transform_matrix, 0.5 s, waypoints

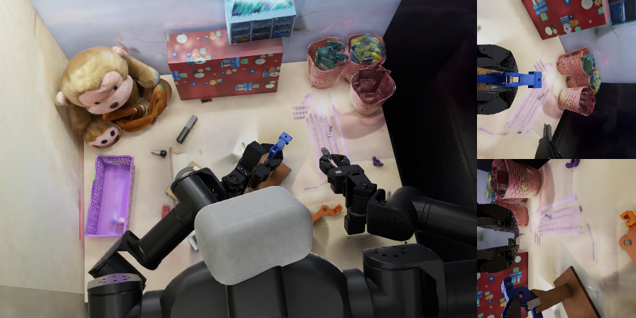R 393 -271 178, 71 7 -70, -7 100 3, 20. L 440 -123 163, 60 -62 -51, -72 -69 -1, 20. Camera 6 15 1266, 35 -2 -93, -10 -99 -2
right matrix: -0.697 -0.069 0.713 0.393 -0.023 0.997 0.074 -0.271 -0.716 0.035 -0.697 0.178; gripper: 0.020
left matrix: 0.344 -0.723 0.600 0.440 -0.372 -0.691 -0.620 -0.123 0.862 -0.010 -0.506 0.163; gripper: 0.020

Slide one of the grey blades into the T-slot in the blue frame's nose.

right matrix: -0.389 -0.061 0.919 0.402 -0.153 0.988 0.001 -0.270 -0.908 -0.140 -0.394 0.183; gripper: 0.000
left gripper: 0.000
